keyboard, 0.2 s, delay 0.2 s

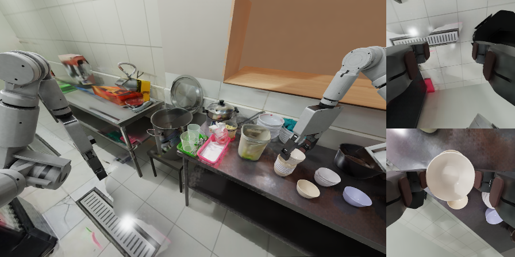R 524 508 471, 0 100 0, 97 0 23, 83. L -442 522 382, 3 100 -7, 76 -7 -65, 102. Base. Camera 673, 1 59 81, 100 -1 0

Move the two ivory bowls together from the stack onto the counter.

R> d1 r2 s1 x1
